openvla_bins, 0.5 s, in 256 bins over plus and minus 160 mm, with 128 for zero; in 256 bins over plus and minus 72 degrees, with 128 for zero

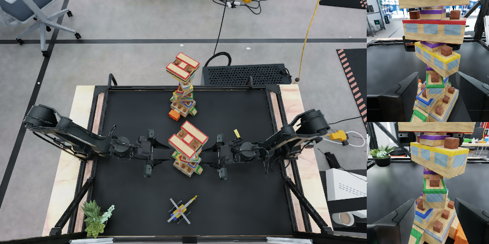R 89 152 925, -98 7 16, 0 -91 41, 45. L -65 131 881, 98 8 16, -1 92 -40, 45. Camera 1010, 0 -41 -91

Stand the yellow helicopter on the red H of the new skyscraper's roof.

135 127 126 128 128 128 147 128 128 128 128 128 128 145
